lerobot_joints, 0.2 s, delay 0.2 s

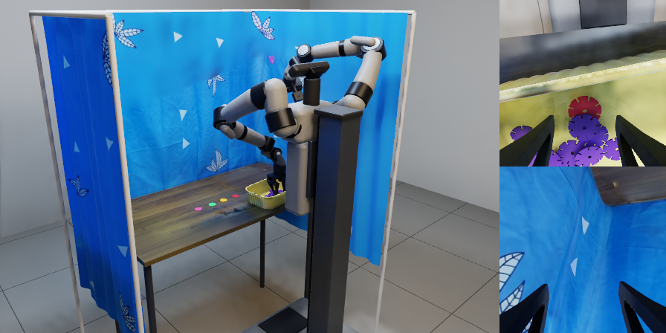R joints -148 58 -119 -106 -17 -34 -59, 362 -245 438, 49 -39 -78, 35 91 -24, 59. L joints -64 6 -100 -94 -29 -6 -62, 242 -102 34, -10 2 -99, 8 100 1, 52. Camera -1081 1152 824, 73 -59 -34, -63 -78 0
{"right_j1.pos": -147.9, "right_j2.pos": 57.9, "right_j3.pos": -119.4, "right_j4.pos": -105.9, "right_j5.pos": -17.3, "right_j6.pos": -34.4, "right_j7.pos": -58.7, "right_grip.pos": 66, "left_j1.pos": -64.4, "left_j2.pos": 6.4, "left_j3.pos": -99.9, "left_j4.pos": -94.0, "left_j5.pos": -28.7, "left_j6.pos": -6.1, "left_j7.pos": -62.0, "left_grip.pos": 58}

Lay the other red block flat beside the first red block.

{"right_j1.pos": -147.9, "right_j2.pos": 57.9, "right_j3.pos": -119.4, "right_j4.pos": -105.9, "right_j5.pos": -17.3, "right_j6.pos": -34.4, "right_j7.pos": -58.7, "right_grip.pos": 67, "left_j1.pos": -63.2, "left_j2.pos": 5.5, "left_j3.pos": -100.3, "left_j4.pos": -92.5, "left_j5.pos": -29.8, "left_j6.pos": -6.5, "left_j7.pos": -61.2, "left_grip.pos": 59}
